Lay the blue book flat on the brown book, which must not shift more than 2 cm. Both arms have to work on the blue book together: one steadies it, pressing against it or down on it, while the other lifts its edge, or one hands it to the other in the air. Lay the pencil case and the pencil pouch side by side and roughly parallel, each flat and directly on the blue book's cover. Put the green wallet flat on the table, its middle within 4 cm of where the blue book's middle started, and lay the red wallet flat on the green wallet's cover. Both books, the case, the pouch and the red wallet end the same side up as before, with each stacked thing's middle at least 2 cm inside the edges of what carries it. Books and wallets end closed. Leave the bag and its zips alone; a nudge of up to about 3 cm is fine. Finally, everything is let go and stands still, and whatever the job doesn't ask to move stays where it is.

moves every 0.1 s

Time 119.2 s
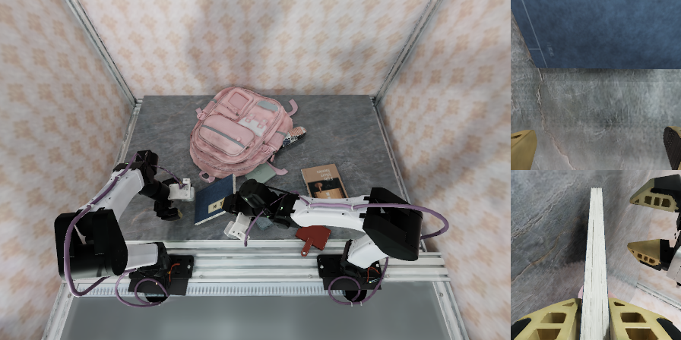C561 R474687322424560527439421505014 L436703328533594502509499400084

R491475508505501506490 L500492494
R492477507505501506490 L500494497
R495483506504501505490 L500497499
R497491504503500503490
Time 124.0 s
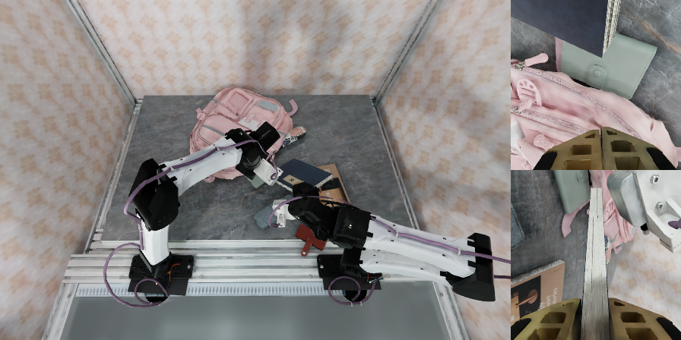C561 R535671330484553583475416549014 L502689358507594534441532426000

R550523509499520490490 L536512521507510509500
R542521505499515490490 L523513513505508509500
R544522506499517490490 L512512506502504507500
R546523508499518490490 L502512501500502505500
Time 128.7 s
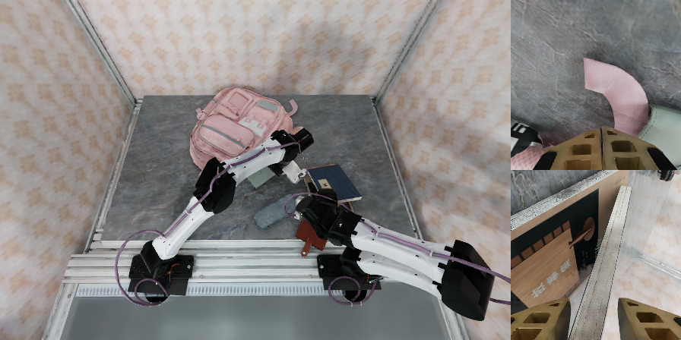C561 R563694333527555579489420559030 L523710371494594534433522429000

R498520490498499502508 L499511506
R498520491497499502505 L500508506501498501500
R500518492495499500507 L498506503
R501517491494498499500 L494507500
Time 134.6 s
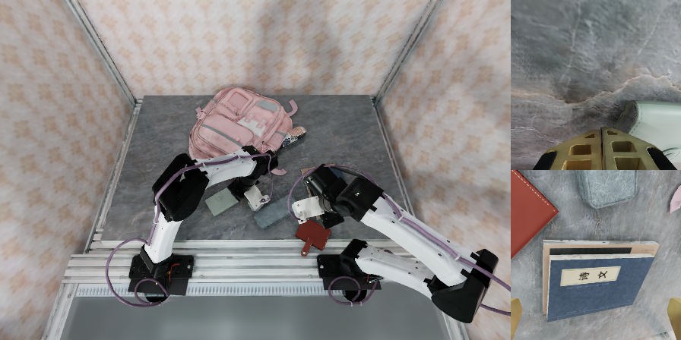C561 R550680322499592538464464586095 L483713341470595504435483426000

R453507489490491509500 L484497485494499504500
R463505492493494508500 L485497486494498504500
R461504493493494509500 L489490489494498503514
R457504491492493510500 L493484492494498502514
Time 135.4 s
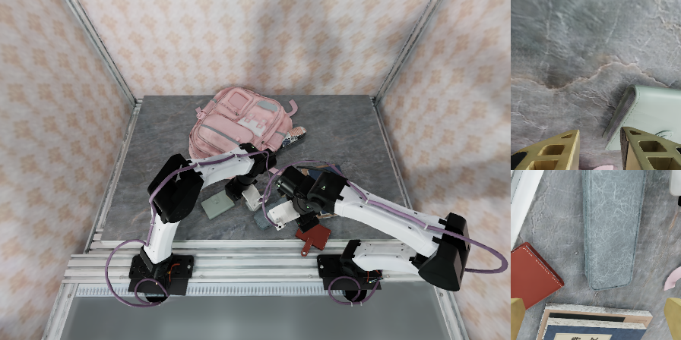C561 R529685317486597520450476584091 L480707338471596501436481425033

R454507489490491507500 L481468493500489489515
R468506493493494505500 L477468489499487487528
R484502496497497504500 L479473486498486486528
R494500499499499502500 L479478484497487486515
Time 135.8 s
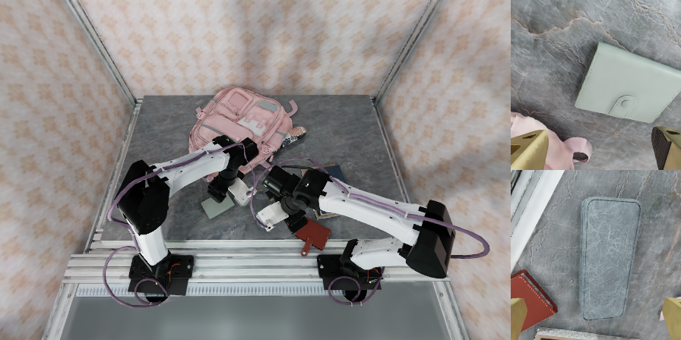C561 R521687316484598513446480582090 L472697336483599501443491418068

R495499499 L483481488498488488529
R495499499 L488485491498490490529
R496500498 L491490493498492492515
R497501498 L492493493498493494500
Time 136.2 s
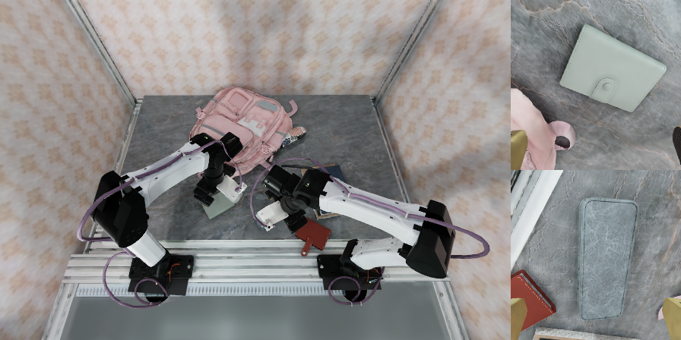C561 R521686316483598514447480582090 L467691335492600501449496414097

R497501498 L494494494498494495500
R497501498 L495493495499494495500
R497501498 L495493496499494495500
R497501498 L494494495498494496500
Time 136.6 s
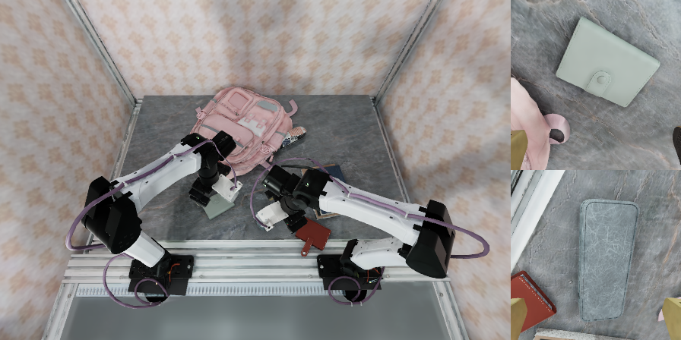C561 R520686315483598513446480582090 L465689334495600502452499412097

R498501499 L495494496498494496500
R498501500 L496496495498495497500
L498498494497496497500
L499499494497497498500
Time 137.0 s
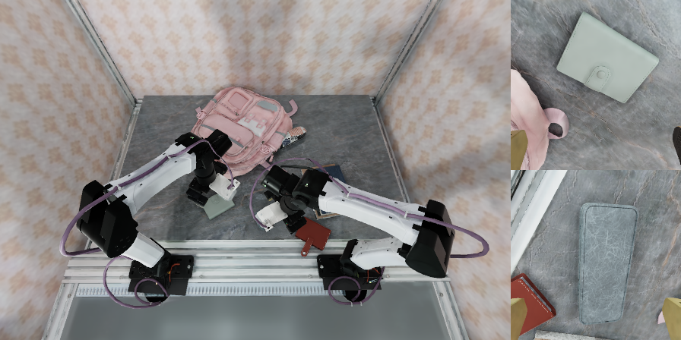C561 R520687315482598513446480582090 L464688334497600503454501411097

L500499495497497498500
L500500495497497498500
L500500495497497498500
L499500496497497499500
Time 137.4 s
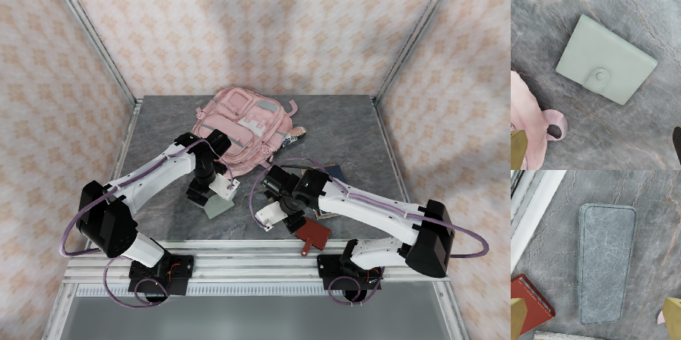C561 R520687315482598513446480582090 L464688334498600502455501411097

L499499497498498500500
L500499498
hold
hold
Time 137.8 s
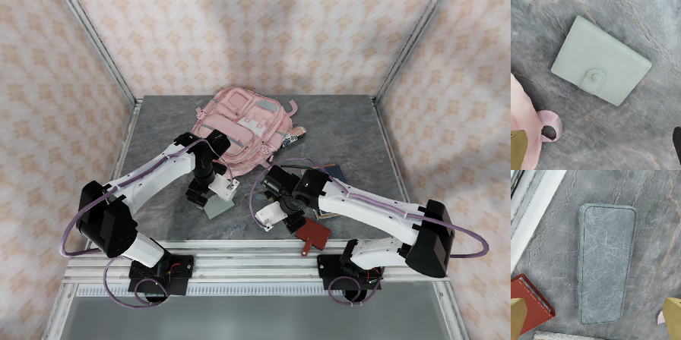C561 R520687315482598513446480582090 L463688333498600500456499410097

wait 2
L501499501
L501499502
L501499502
L501499502
hold
R501511510500503500500
R502521521501506500500
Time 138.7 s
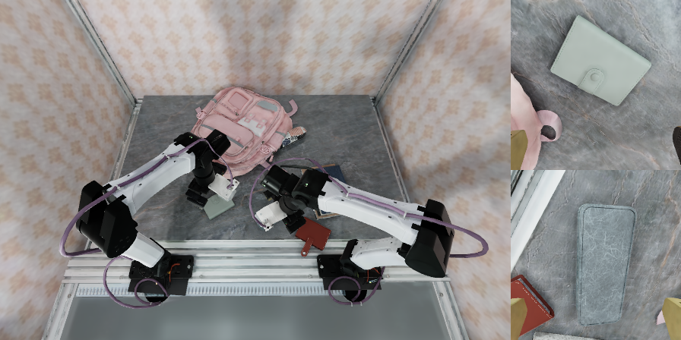C561 R519688316482598513447479582090 L463688333498600500456499410097

R502531530501509500500
R502524524501507500500
R499527515497503495500
R497532507493501491500
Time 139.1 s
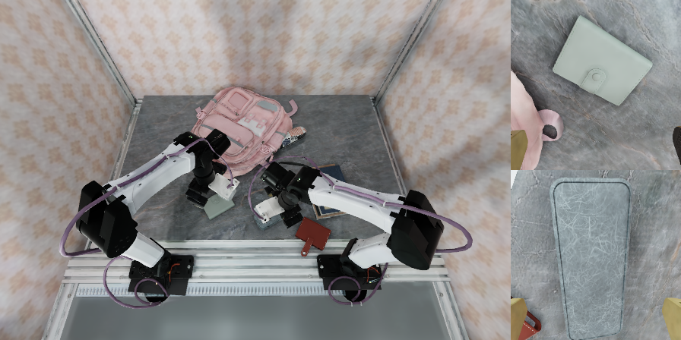C561 R521697322487599511452484586090 L464688333498600500456499410097

R499528504493500491500
R498522505494500492500
R495514507496500495500
R494513507497500495500
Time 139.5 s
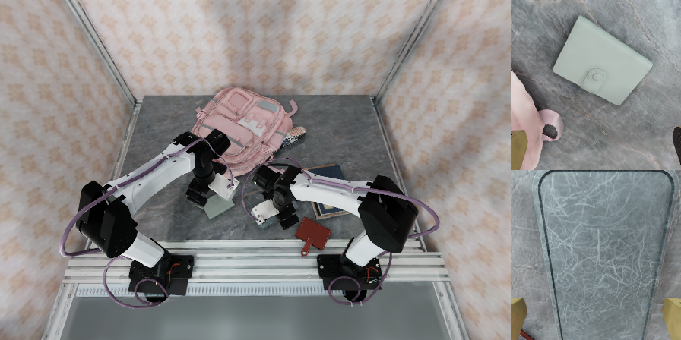C561 R520707322497600503451496587090 L464688333498600500456499410097

R497512505497500495500
R499507504498500497500
R498503505499500498500
R498500504
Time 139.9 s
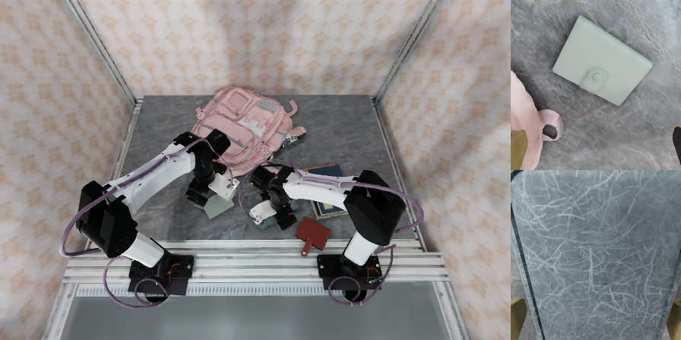C561 R520711323501600500451500587090 L464688333498600500456499410097

R498499504
R499497504500500499495
R499497504500500500495
R500497503500500499490
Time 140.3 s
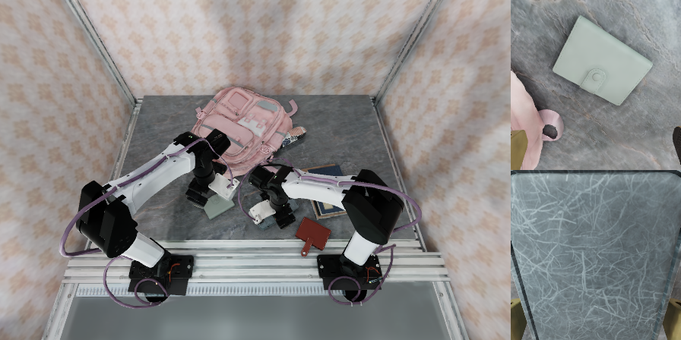C561 R519711323501600500451500587083 L464688333498600500456499410097

R501498503500500499490
R501498502499500499490
R503499501499500499490
R504500499499500498490
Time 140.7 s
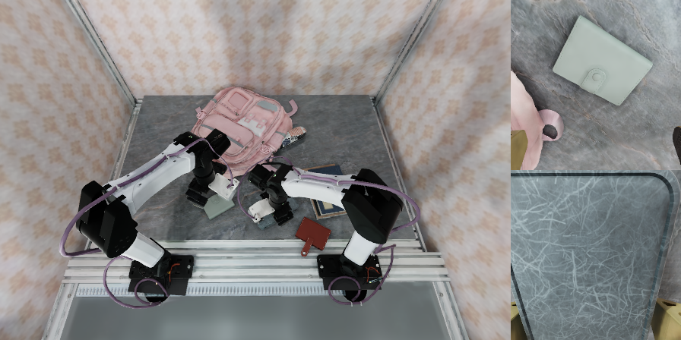C561 R519710324500600501451500587068 L464688333498600500456499410097

R504500498499500498490
R503500498499500499490
R502500499500500499490
R501500499500500499490
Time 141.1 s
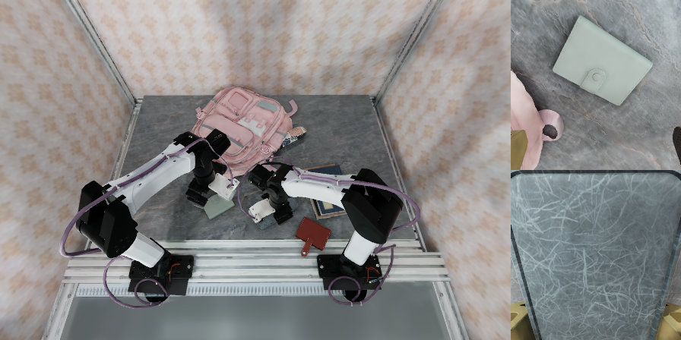C561 R519710324501600500451501587061 L464688333498600500456499410097

R501500499500500499495
R501500499500500499495
R501497500501500500495
R500494500501500501505
R501483499504500504500
R502472498506500507500
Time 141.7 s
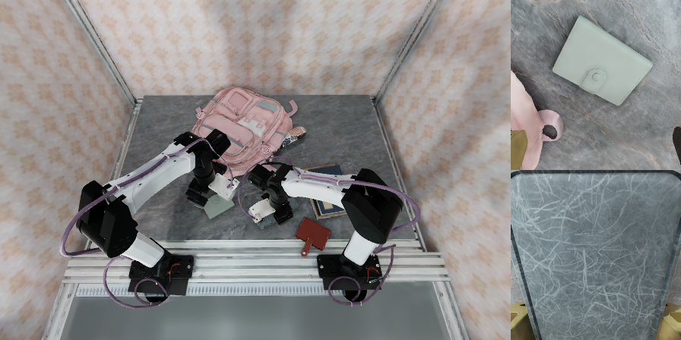C561 R519709324501600500451500587061 L464688333498600500456499410097

R505457496510500512500
R508448494513500516500
R509463493509500511500
R507482495505500506500
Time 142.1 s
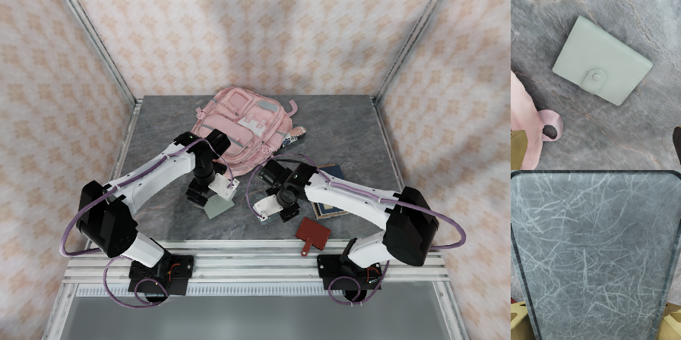C561 R520695323487598512452483586061 L464688333498600500456499410097

R504499497
R503503497
R503502498
R502502498
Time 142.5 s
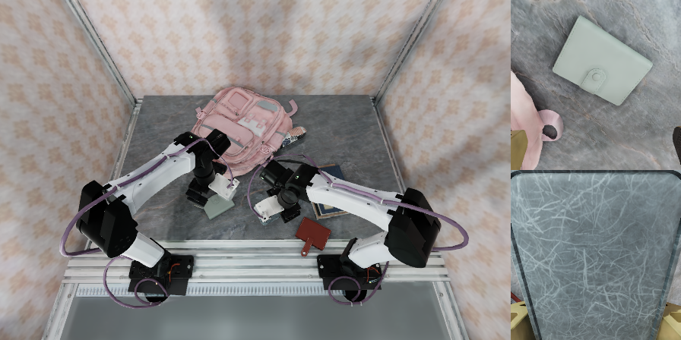C561 R521695322487599511452484586061 L464688333498600500456499410097

hold
R499498501
R497496503502500503500
R497496503502500502500
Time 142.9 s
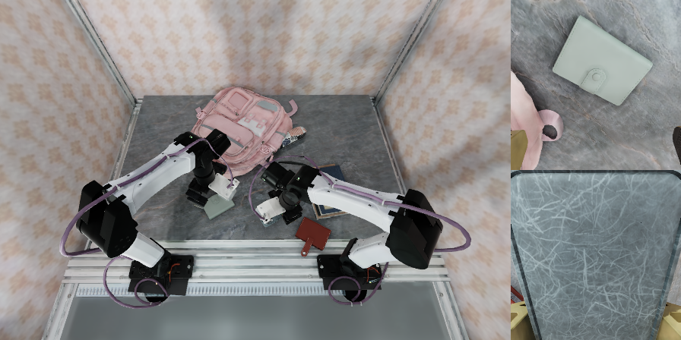C561 R522696322488599511452485586061 L464688333498600500456499410097

R497497503
R497498502
R497498503
R497498503
R510498510501501500500 L515501495499499496500
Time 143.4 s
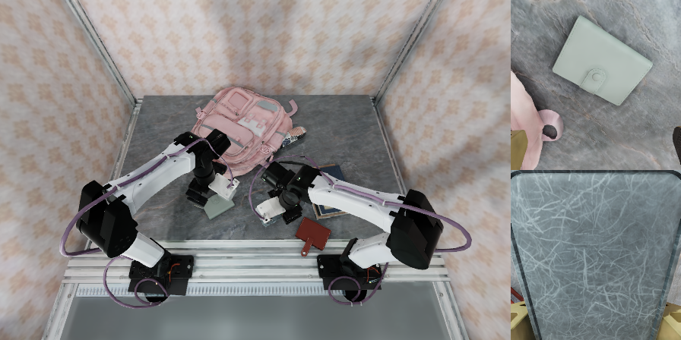C561 R522696322487599511452484586061 L464688333498600500456499410097

R523497516500501498500 L530501491498498493500
R535497521500501497500 L542501489497497490500
R531498514499500497500 L541500490497496489500
R531499511498500496500 L545500490497495487500
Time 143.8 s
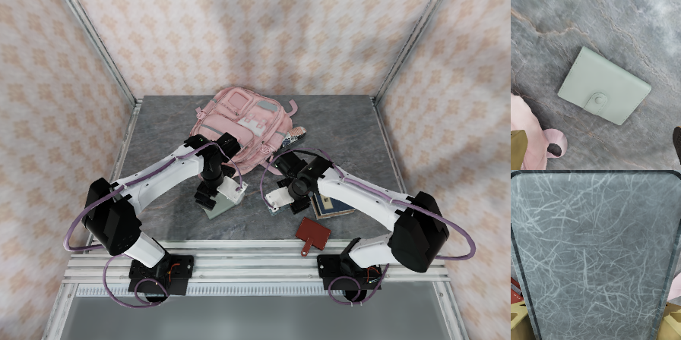C561 R530694330487598515456481588061 L471688330501600498456499410097

R534501510497501496500 L548499490497494485500
R539501513496504495500 L555499488497495484500
R533501508496503496500 L547498490497495486500
R531500508495503496500 L547498491497496486500
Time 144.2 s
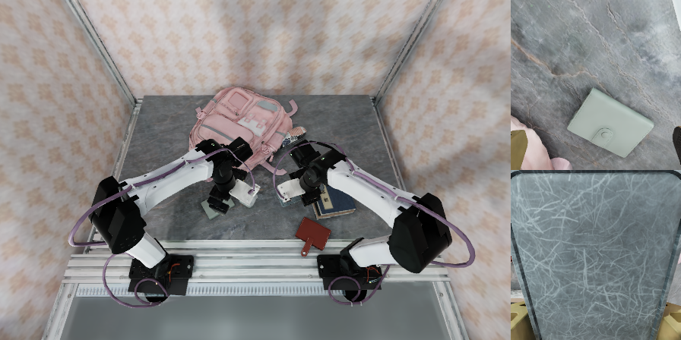C561 R540694337491598516462481590061 L483689327510599497457501410097

R532499511496503497500 L548498490496496486500
R537497516496505497500 L554498487496497485500
R528497512496504498500 L545498489496498487500
R525497513496503498500 L545497489496498487500
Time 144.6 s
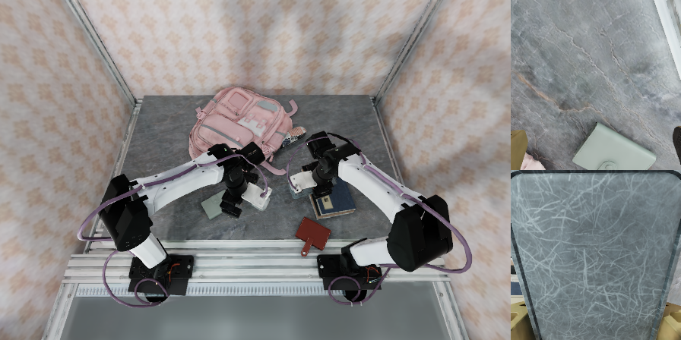C561 R551692343494598518468481593061 L493689323516598494457502410097

R527500514495504497500 L547496489496498486500
R534501518494506497500 L554496487496498485500
R527501513494505497500 L546496488496499487500
R527502513494505498500 L547496488496498486500
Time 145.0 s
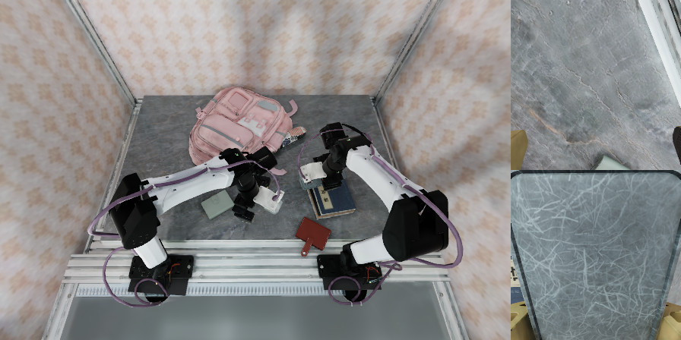C561 R560691349497598519475481595061 L503690320522597492457503410097

R528504513493505498500 L549495488496498486500
R534505518493508498500 L556495485496499485500
R525515512490507498500 L561495483495500484500
R512524503486503498500 L561495483495499483500
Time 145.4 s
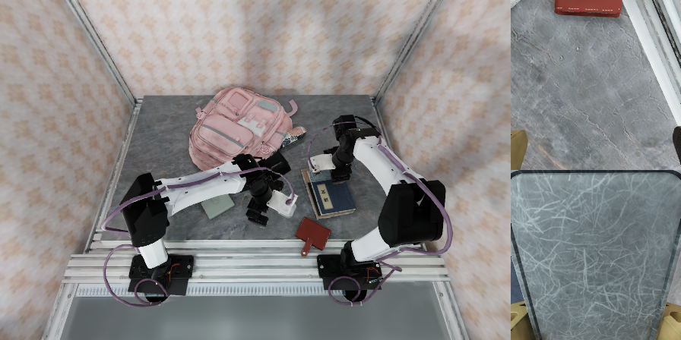C561 R570692356500599516484484597061 L516690316530595491456505410097

R503532495483501499500 L560494483494499483500
R500528493485500499500 L559494482494500484500
R500520493488500499500 L560494481494501484500
R499512494491500500500 L555495481495501486500
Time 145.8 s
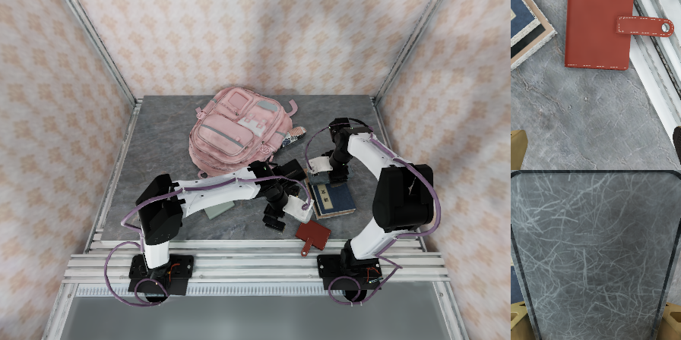C561 R570700356501600507484493599061 L528691313537592488456506410097

R499509495492500500500 L538495485496501489500
R499509494492500500500 L522495490497501493500
R499508494493500500500 L514494494497501494500
R500507493493500500500 L513494496497501494500
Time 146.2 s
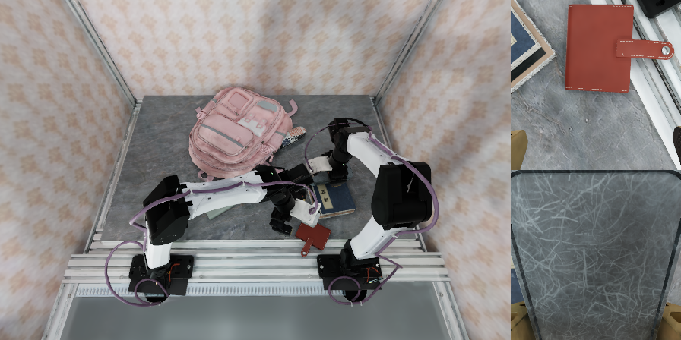C561 R570701356501600505484495599061 L534692310540591487455507411097

R500506493493500500521 L512494495497501494500
R499506493493500500521 L512495495497501494500
R499506493493500500513 L512495495497500495500
R499506493493500500500 L511495495497500495500
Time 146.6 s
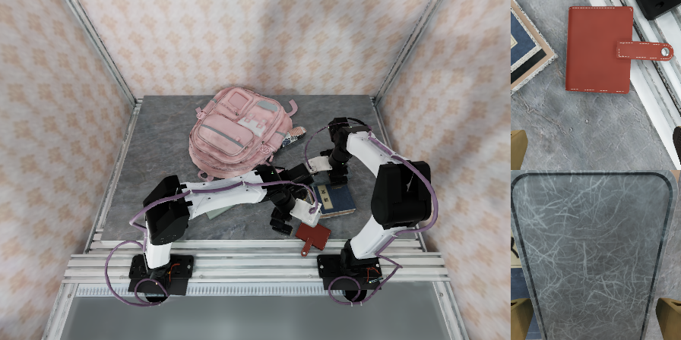C561 R570701357501600505484496599081 L534692310540591486455507411097

R500506492494500500500 L511495496497500495500
R500504492495500500500 L509496497498500495500
R500501494497500500500 L507497497499500497500
R499501496 L504499498
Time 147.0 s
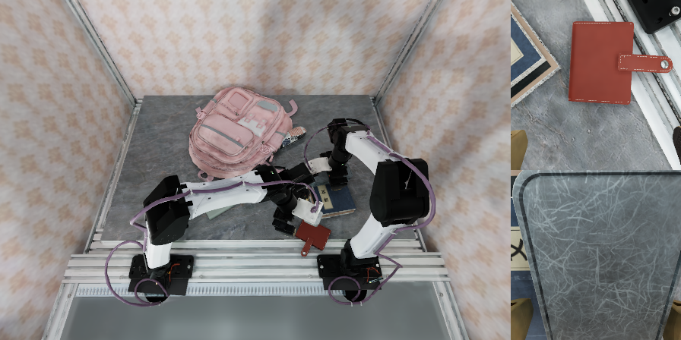C561 R570702355501600500484500599081 L537690309544588485455507411097

R499496500500500500500
R499491502503500501500
R499480505508501501500
R499470505512501502500
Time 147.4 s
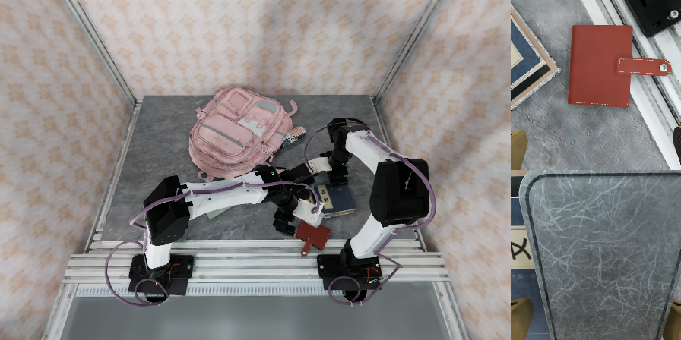C561 R570701355501600501484499599081 L537690308544588484455507411097

R498456508518503503500
R497446509522505504500
R496454507519506504500
R496469507512513505500
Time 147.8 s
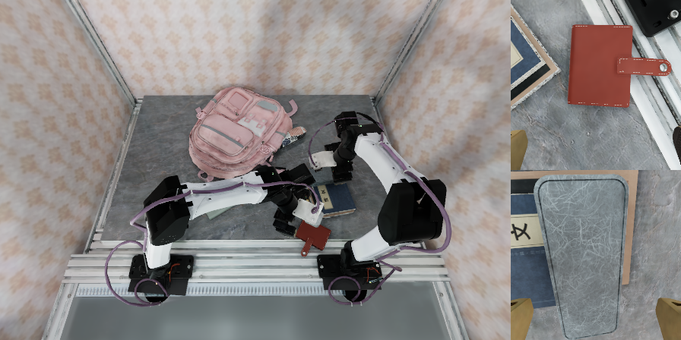C561 R570688357500598518487482598081 L537690308544588484455507411097

R495482509507520507500
R494488514504525509500
R493490518504528511500
R492493520503529512500
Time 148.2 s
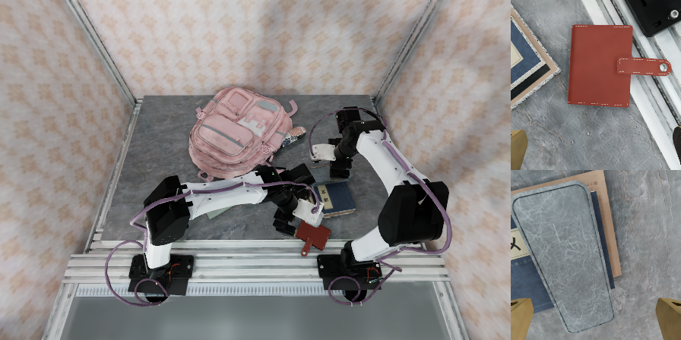C561 R570685359499598521505480598081 L537690308544588484455507411097

R491497520502529512500
R491497521502530512500
R491496522503530512500
R491495523504530512500
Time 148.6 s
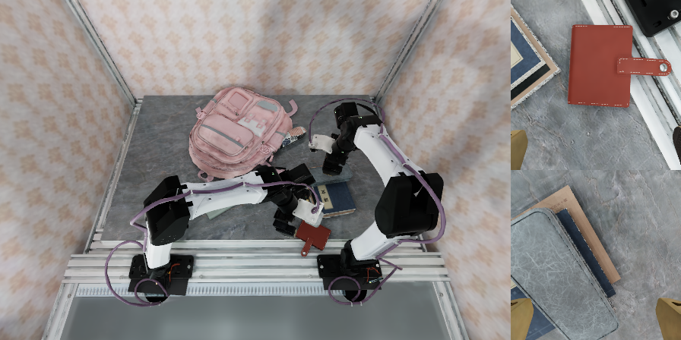C561 R568686363496598520535483592081 L537690308544588484455507411097

R491496523504530512500
R491496525504531512500
R491495527504531512500
R491495528505531512500
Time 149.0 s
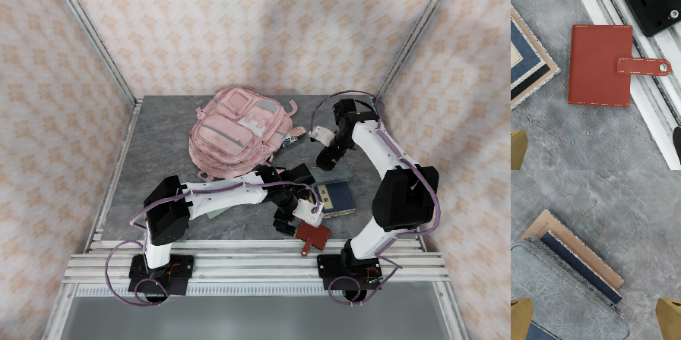C561 R567686367494598520560488579081 L537690308544588484455507411097

R491494528505530512500
R491494528506530512500
R491494531506530512500
R491494531507530512500
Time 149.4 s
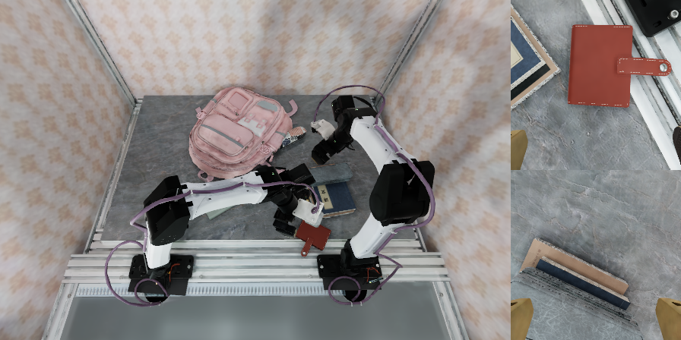C561 R565686371492598520580494560081 L537690308544588484455507411097

R490494533507530513500
R490494532507530513496
R489493533506530513500
R489493533505530513500
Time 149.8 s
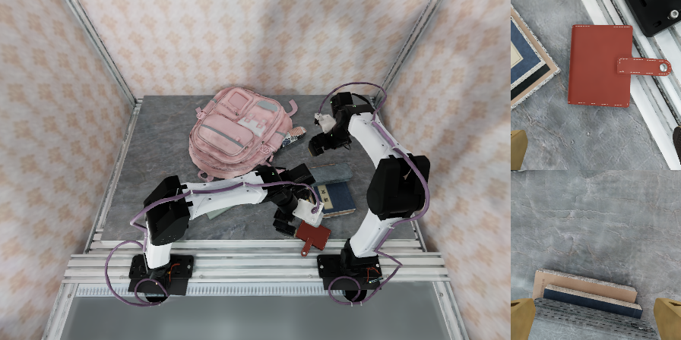C561 R564687375490597522593502536078 L537690308544588484455507411097

R488493533505529513500
R488493532504529514500
R489494531504529514500
R489494531503529514500
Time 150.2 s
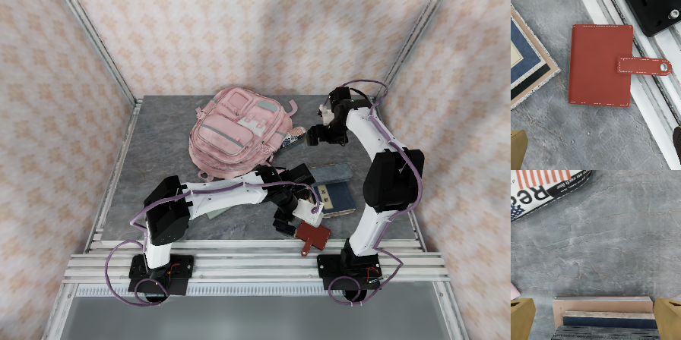C561 R562687381487596524599511509078 L537690309544588485455507411097

R489494530503529514500
R490494530503529514500
R490494528502529514500
R491494529502529514500
